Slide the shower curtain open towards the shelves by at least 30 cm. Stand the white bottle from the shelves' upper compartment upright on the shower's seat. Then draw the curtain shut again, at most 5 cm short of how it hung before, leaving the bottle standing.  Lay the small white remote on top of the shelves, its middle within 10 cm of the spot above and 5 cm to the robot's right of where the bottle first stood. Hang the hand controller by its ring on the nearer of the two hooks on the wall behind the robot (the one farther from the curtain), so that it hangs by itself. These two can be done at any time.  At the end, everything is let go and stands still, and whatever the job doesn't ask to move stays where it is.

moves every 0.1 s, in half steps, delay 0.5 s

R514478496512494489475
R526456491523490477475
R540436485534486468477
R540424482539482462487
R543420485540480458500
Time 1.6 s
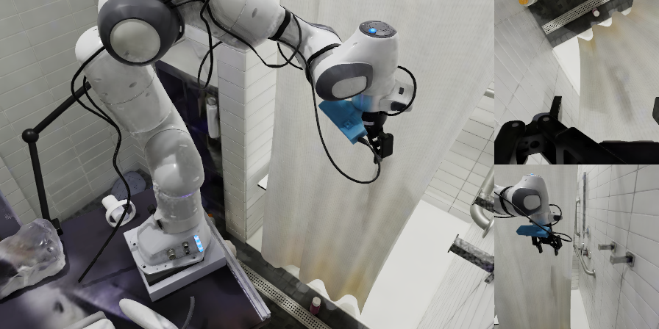C544 R572667433516598507462500593084e452562404

R545418492540480458500
R559420497540480458500
R575422500539478457500
R588432506532480464500
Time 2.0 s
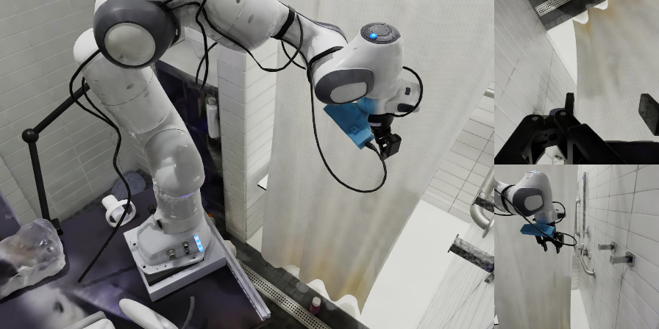C544 R577662431524596517458495591061e451562402

R597442509525482469500
R603448511518484473500
R587464511510488480500
R591474515501490484500
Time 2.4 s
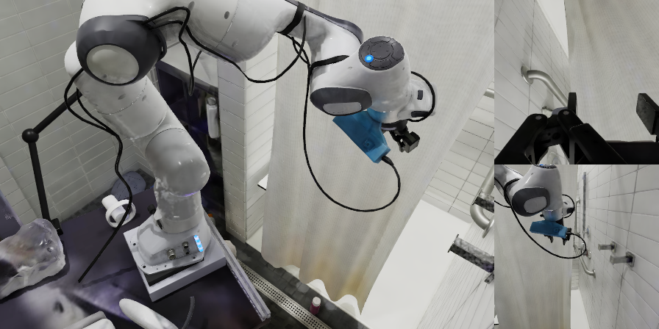C544 R586651429540584538449486585059e448563394

R595478523496490486500
R605478527494490486500
R590484522491492489500
R592488526487494491500
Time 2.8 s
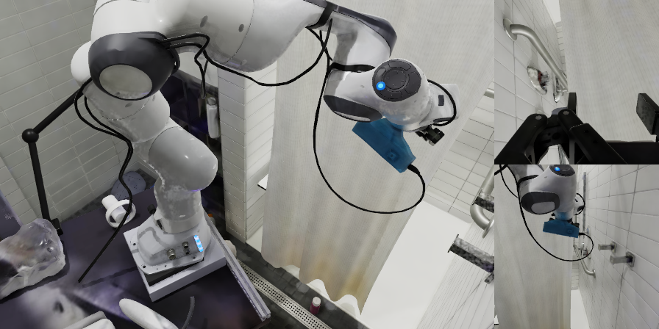C544 R597643429548570553440482578059e454564390

R594490533482494490500
R601490540482494490500
R588494533483496492500
R587500540483496492500
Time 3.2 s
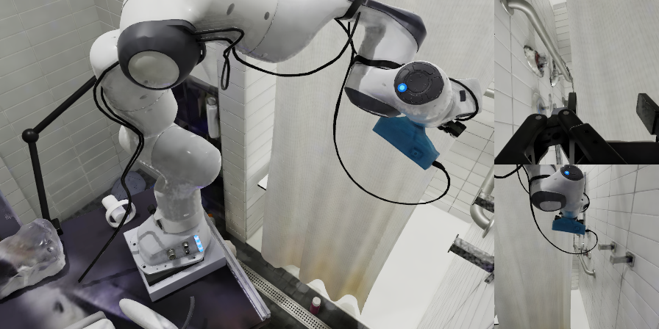C544 R608639432550566556436485575059e464564396

R588502546484498494500
R585500549484498494500
R579500552488498495500
R572502551493498496500
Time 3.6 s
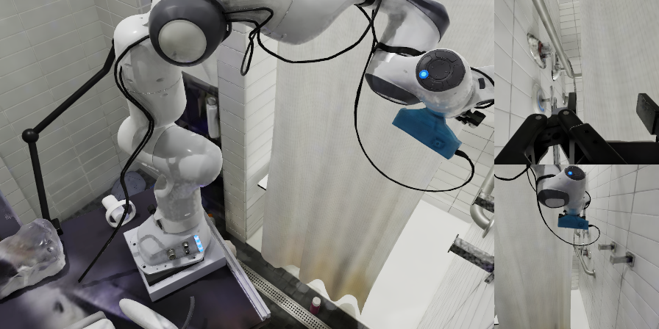C544 R619638437551567554434491574059e473564409

R563502546
R548500527
R542496522
R536492519
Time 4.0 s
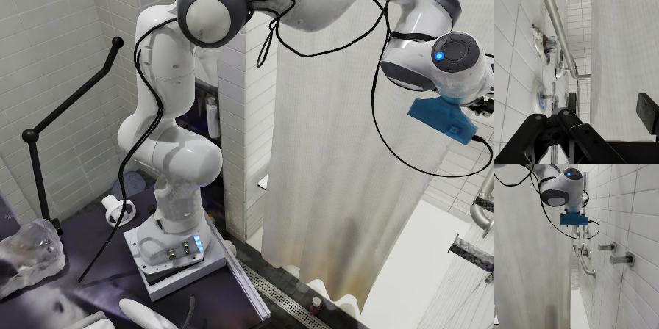C544 R629638445552569550433498574059e481567422

R534490522
R531492522
R530494521
R527494518
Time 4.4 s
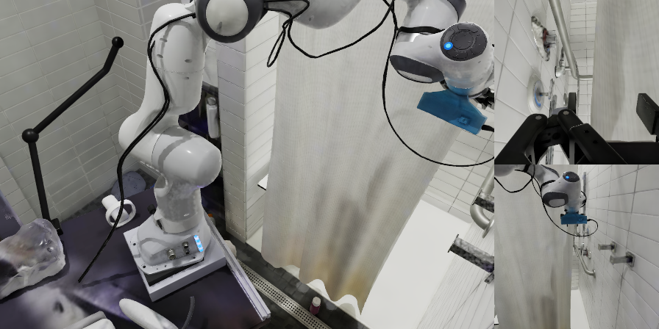C544 R636639451553570548432501573059e486571430

R527494518
R527492518
R522492514
R519494509504502501460
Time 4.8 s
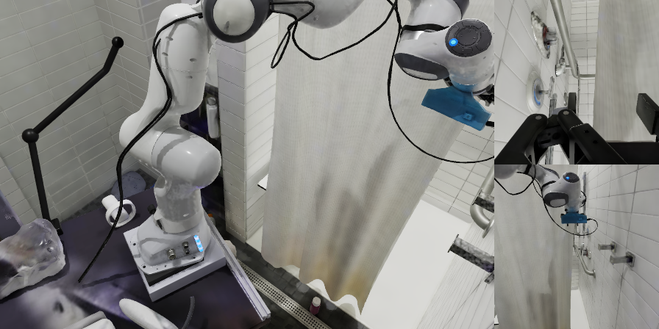C544 R639639454553570548432501573059e489573433

R514494505504502501460
R513494504504502501460
R510492504504500501460
R510492504504500501463
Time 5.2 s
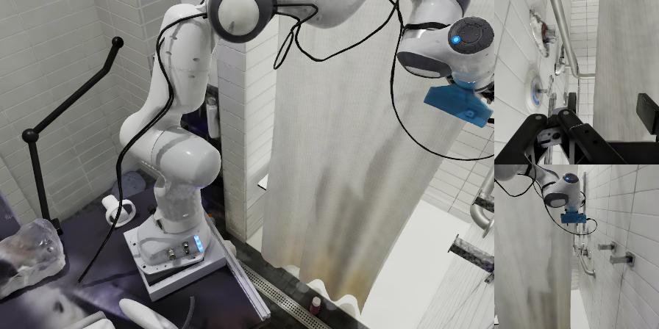C544 R641639456553570548432502573059e490575435

R509492505503500500473
R509494502501502499476
R508494500501502499477
R507494498501502499477
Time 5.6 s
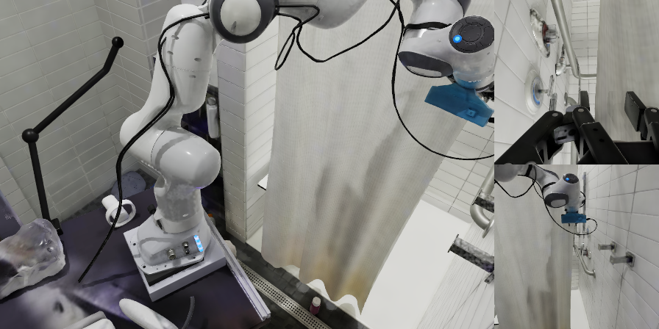C544 R641639457553570548432501573033e491576435

R505494497
R504494496
R503494494
R503494494
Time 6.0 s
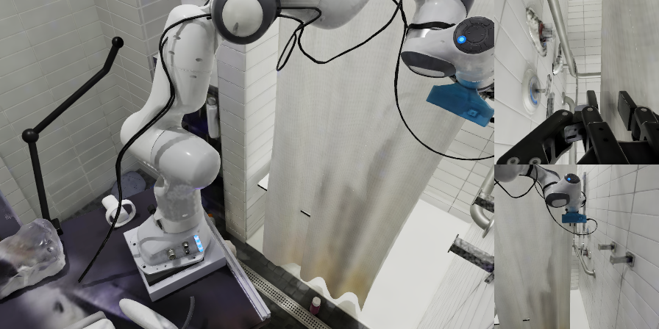C544 R642639458552570549431500573024e492576435

R503494494
R503494494
R503494494
R501494496
R503494497
R501494499
R501494499
R501494499
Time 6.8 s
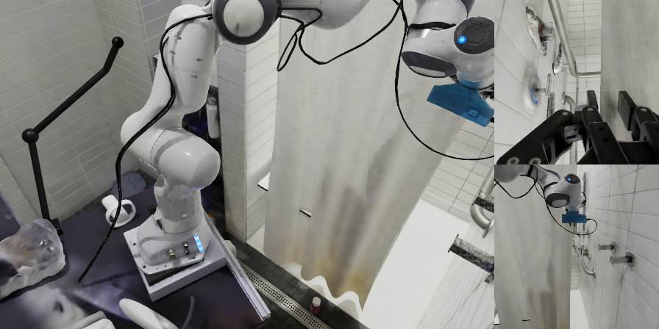C544 R642639458552570549432499573024e493576435

R501494499
R501494499
R500494500
R500494500
R500494500
R477494520
R455494538
R432494558499498499490
R427494558
R411494560500494500490
R404494559497492500490
R396494562497490500490
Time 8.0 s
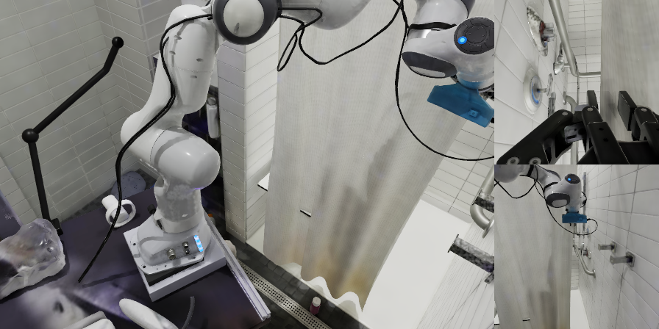C544 R643639458552570549432499573024e492576435

R407494553497490500490
R404494556499488499490
R401494562499488499490
R395494570499488499490
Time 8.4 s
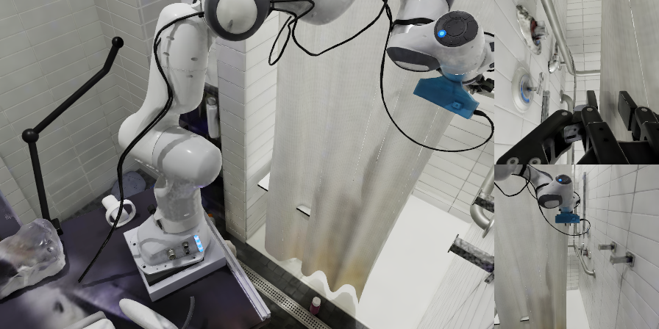C544 R637639465553569548433499574024e487573435

R406494561500488500490
R404494565500486500490
R400494566500486500490
R394494574499484499490
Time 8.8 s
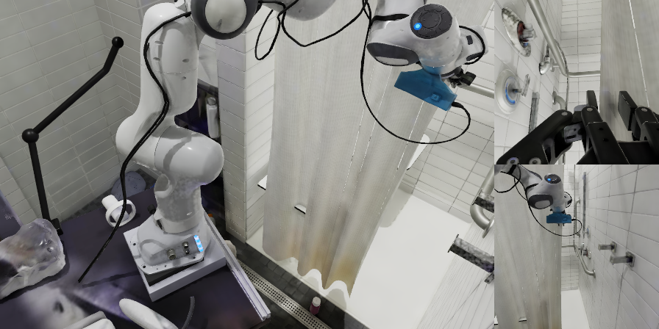C544 R627639472553570548433500574024e480569431

R403494566500484497490
R400494569500484497490
R399494571500484497490
R392494575499484499490
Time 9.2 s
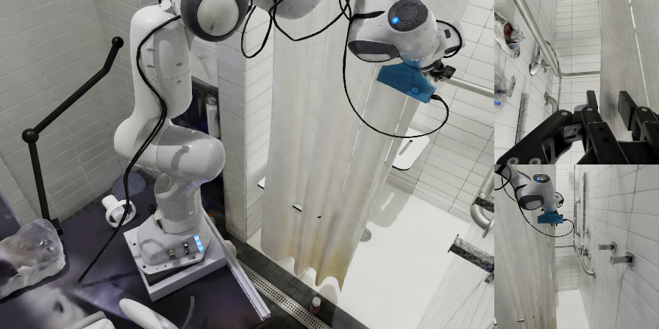C544 R618639479553570548433500574024e475566426

R404494565499484499490
R402494568499484499490
R400494566500484497490
R395494572500484497490
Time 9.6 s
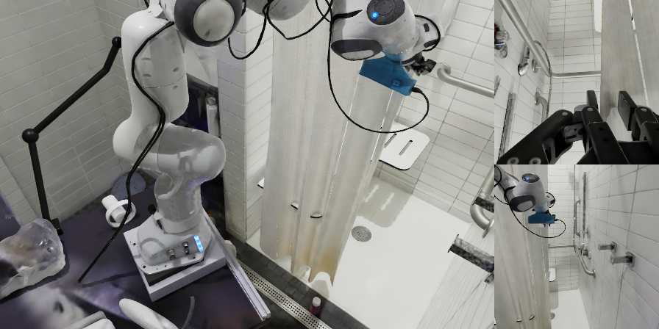C544 R609639487552570549432500573024e472564420

R408494558500486497490
R408494558497486497490
R407494556497486497490
R400494561497486497490
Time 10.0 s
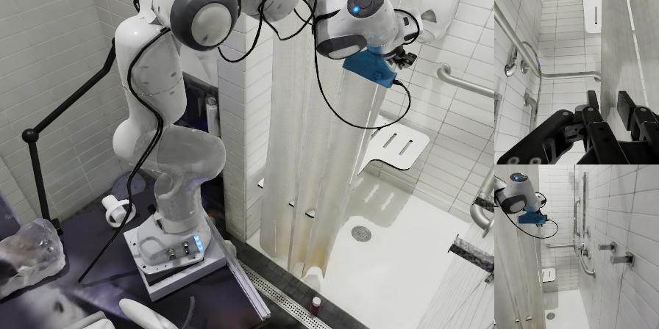C544 R599639495551570550431499572023e469563416

R411494552497486497490
R408496552496486496490
R408496552496486496490
R401496557497486495490
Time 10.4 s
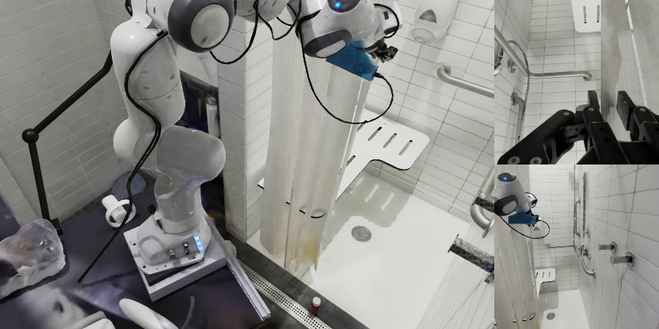C544 R590639504550570552429498571022e467563413

R413496546497488495490
R411496546496488496490
R408496546496488496490
R404496548494488495490
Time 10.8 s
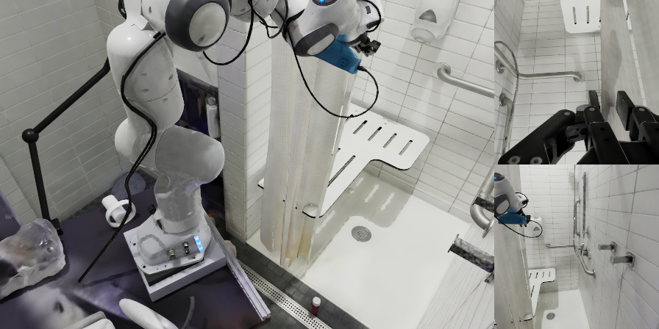C544 R580639513549570553428497570021e464562413

R414496539494488495490
R423496533494488495490
R433496524494490495490
R439496518494490495490
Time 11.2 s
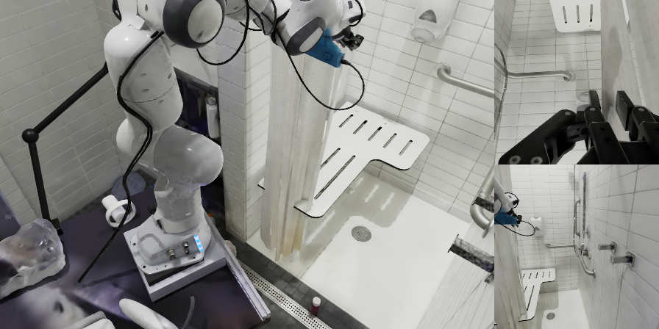C544 R570639521548569554427497568020e462562414

R444496514494490495490
R448496510494492495490
R453496504494492495490
R458496502494492495490
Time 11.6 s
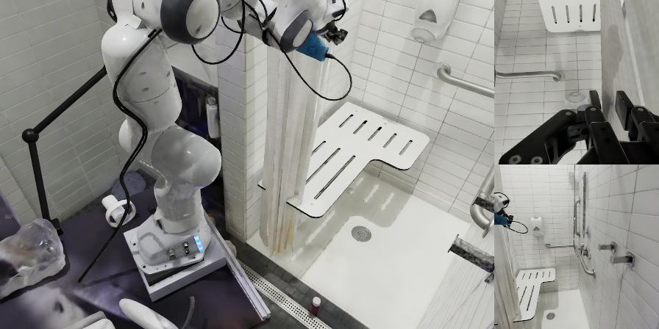C544 R561639529546569555426496567019e460562415

R460498499493492493490
R462496498493492493490
R462498498493492493490
R466498496494492495490
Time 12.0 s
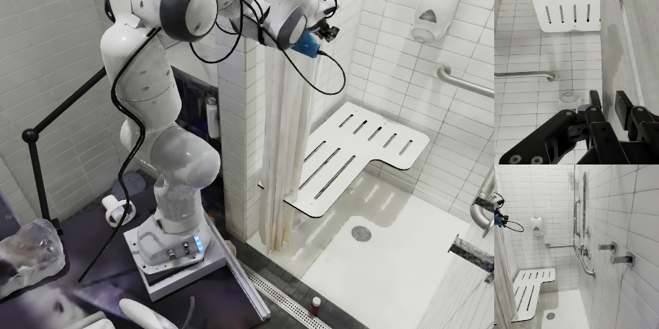C544 R556639534546569556425496566018e459562416

R471496490494494495490
R475498489494494495490
R477498487494494495490
R478498486494494495490
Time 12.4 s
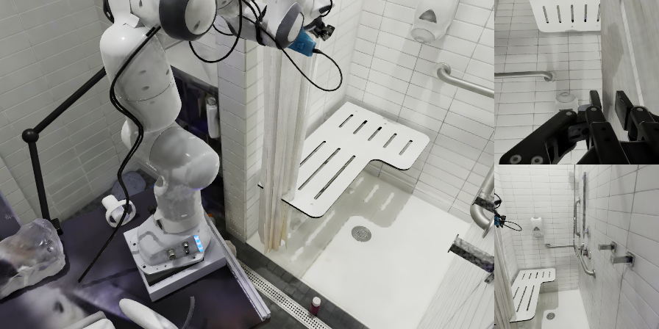C544 R553639536545569556425496566018e458562416

R478498486494494495490
R479498487494494495490
R484496488494496495490
R492496491
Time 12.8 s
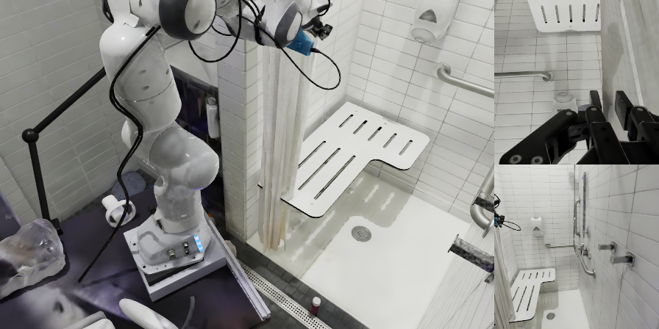C544 R552639537545569556424496565018e458562416

R498496493
R504496496
R507496498
R507496498
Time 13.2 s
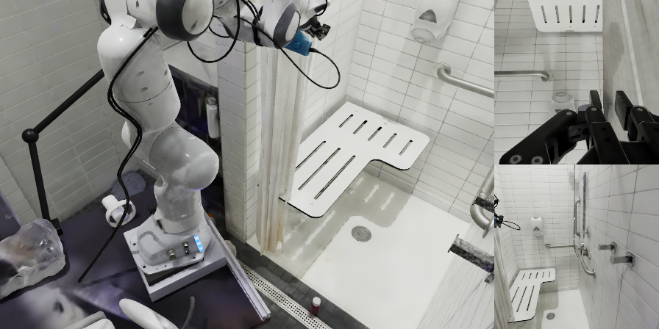C544 R550639536545569556423498564018e457562415

R508496500
R507496501
R507496501
R506496503
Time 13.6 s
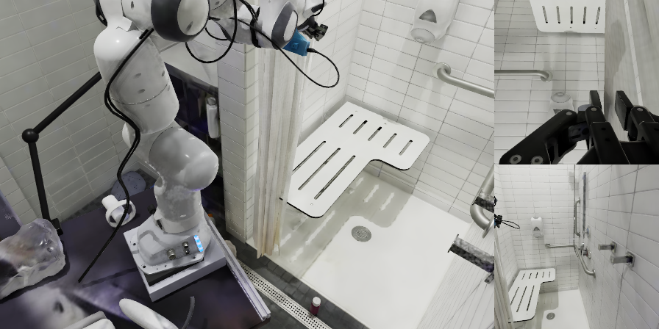C544 R548639535546569556422500563018e455562414

R504496504
R503496505
R503496505
R503496505
R503496505
R503496505
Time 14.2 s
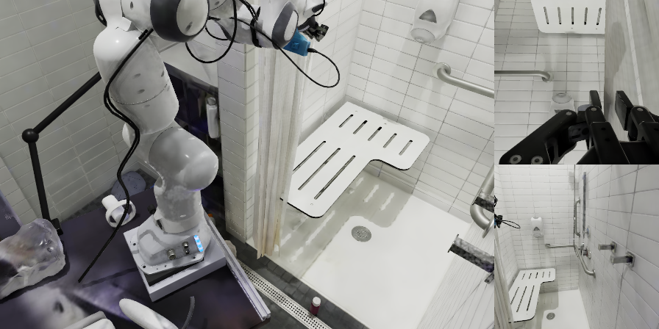C544 R549639534546570555423500563018e455562414

R503496505503500500540
R503496505503500500540
R503496505503500500540
R491530495496498504540
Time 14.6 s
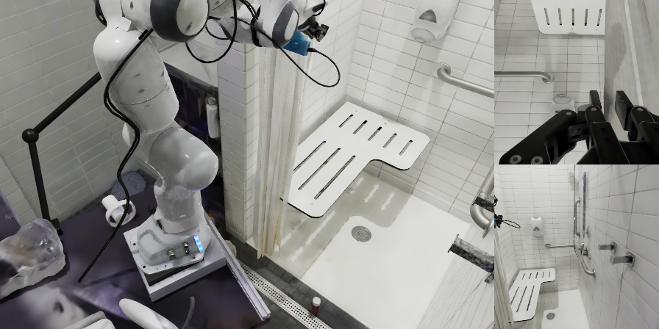C544 R549639534546570555423500564018e455562414

R482568490489498509540
R481572488489498509540
R484558494493498507531
R490534499496498504522
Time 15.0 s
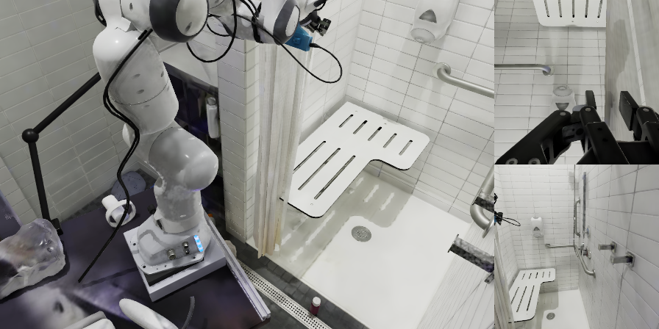C544 R551632536548566557423500564031e455562414

R495512503500498503513
R499498504
R500492503
R500492503
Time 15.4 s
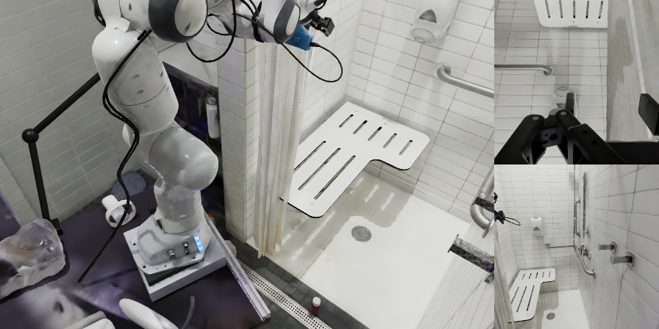C544 R550635535547569556423501564067e455562413

R501492501
R501492501
R501494501
R501494501
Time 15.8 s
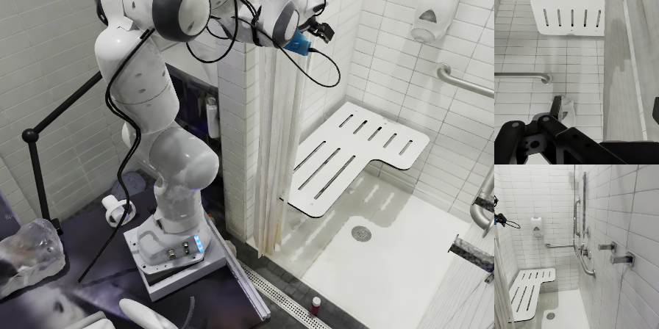C544 R549639535545570555423500563084e456562414

R500496500
R480498477500500500466
R461498454499500499466
R444500431499500499469
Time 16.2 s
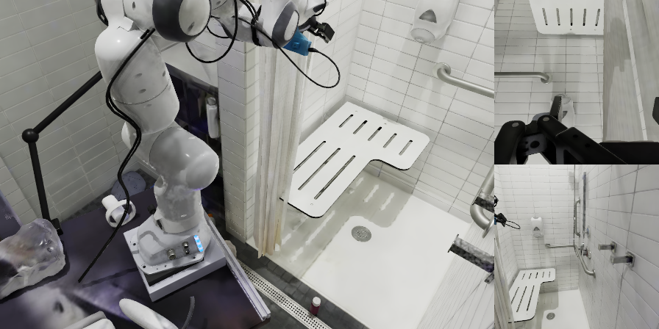C544 R549639535545570556422500563084e456562414

R444502431499500499479
R449510416497502500488
R457520408493502502500
R463530397492502503500
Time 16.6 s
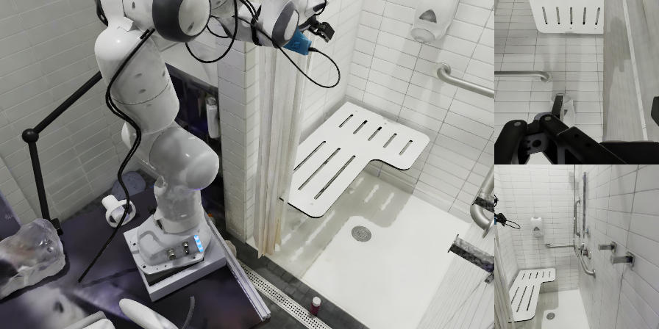C544 R549638535545570556423499563077e455562413

R486542396488504505500
R503552401483504507500
R518558408482504508500
R519548431483504507500
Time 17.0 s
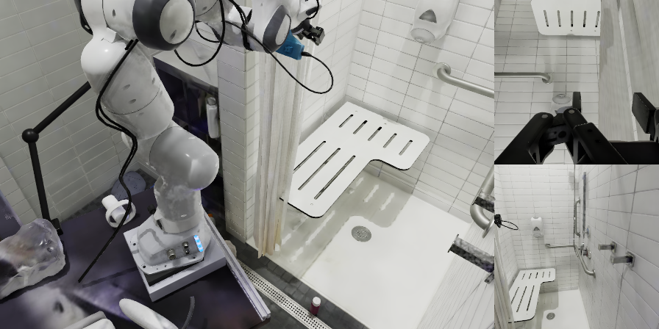C544 R543638527545570556423500563051e449562406

R525550436482504508500
R532554437481504507500
R543560431478506507500
R539554441482506505500
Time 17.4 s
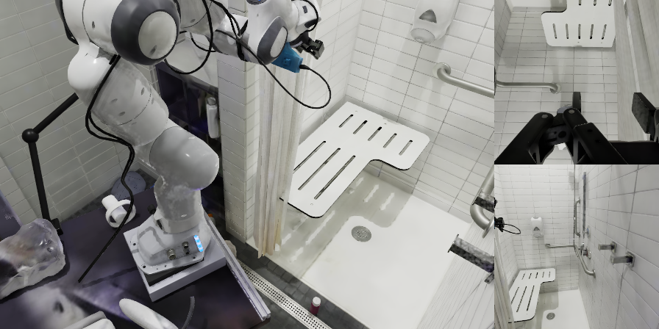C544 R543643514545573551424502565051e445563399

R544560442479506505500
R546566442476504506500
R553572435473504506500
R548558446476504503500
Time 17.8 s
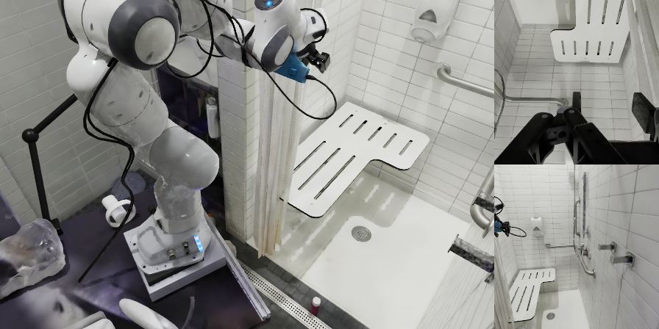C544 R547649505543578546425503566051e446563398

R552560448473504503500
R554566449473504503500
R556574446470504503500
R548564455473504503500
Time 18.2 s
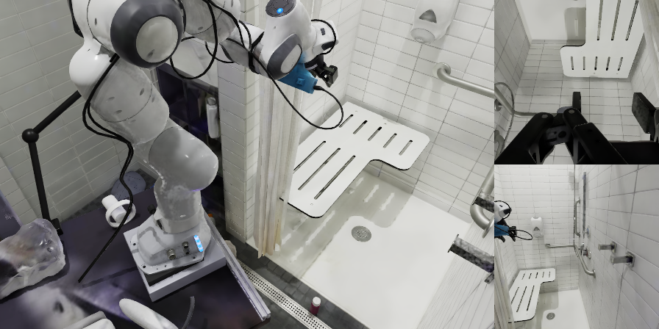C544 R552657497542582539426506567051e448562400

R540572461470502503500
R532580467469500502500
R529592467466500502500
R525578474473502503500
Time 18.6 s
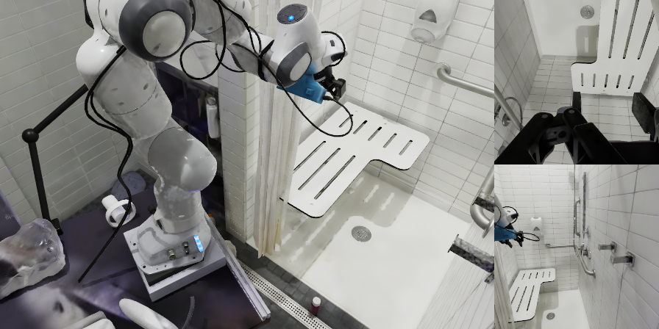C544 R557665490541586530427511567051e452562404

R506580487475500501500
R490580499474498499500
R473586506471496496500
R479570505477498498500
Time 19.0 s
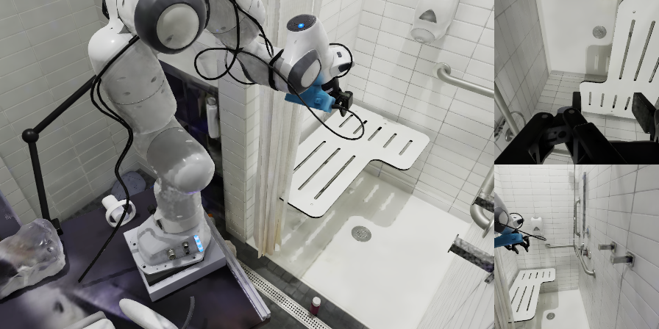C544 R562675484540590519426519564051e458562410

R474564511480496495500
R468560517481494494500
R457562524481492494500
R464552519486494495500
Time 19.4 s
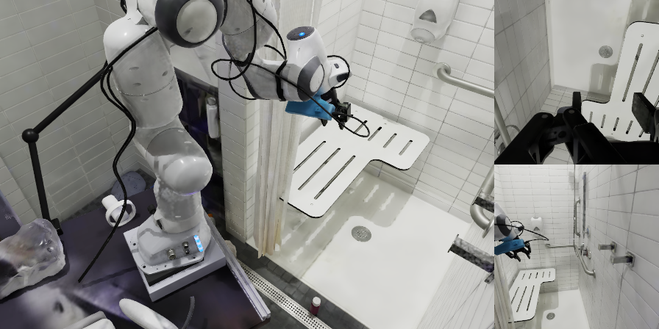C544 R561686482539592510423527558051e464563416

R460552523487494494500
R456552528488492492500
R448556534488492492500
R459546531490494493500
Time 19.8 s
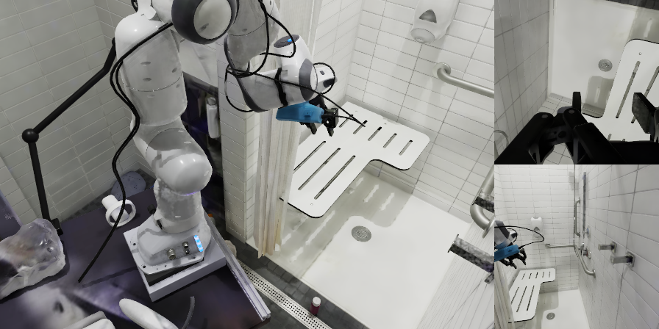C544 R554695485540592503420533551051e468564421

R459546533493494493500
R457546536494492492500
R450552541495490490500
R459544533495494493500
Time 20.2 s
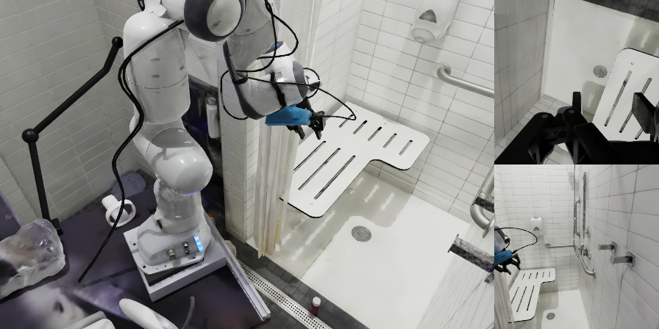C544 R546703489541591501418537543051e471565424

R458546535497494492500
R457546539498492493500
R449550545500490492500
R460542536500494492500
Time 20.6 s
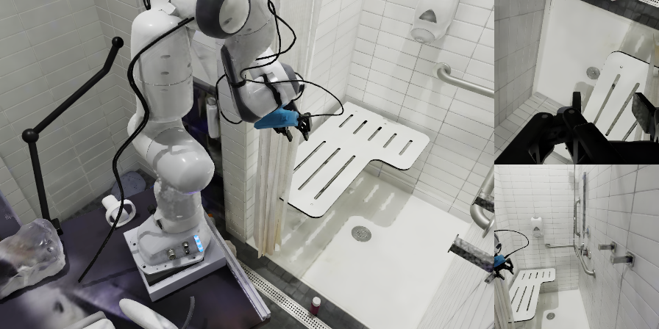C544 R537709494542591501415539536051e473566429

R458544541501494493500
R456546544504494493500
R449550548504492493500
R458542541504494493500
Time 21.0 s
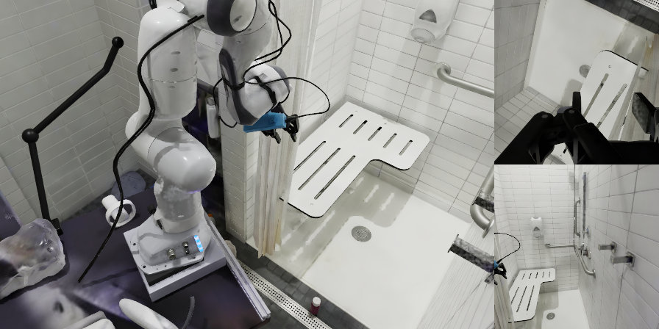C544 R529715500543590502414540530051e475568434

R456544544505494494500
R455544548507494495500
R448548552508494494500
R457540545507496495500
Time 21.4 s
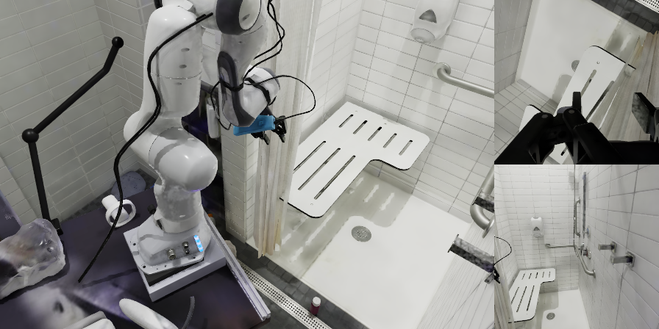C544 R520721505544590505412541525051e476571439

R455542548508496494500
R451544552510496495500
R444546557512494495500
R456540549511496497500
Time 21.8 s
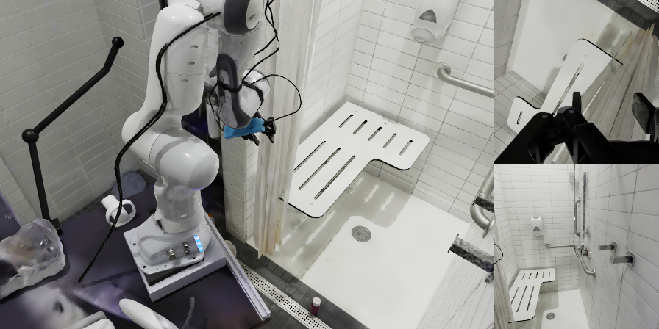C544 R511727511544590508411541520051e477574445

R453542552513498498500
R452542556514498499500
R444544563515498498500
R455538554515500498500
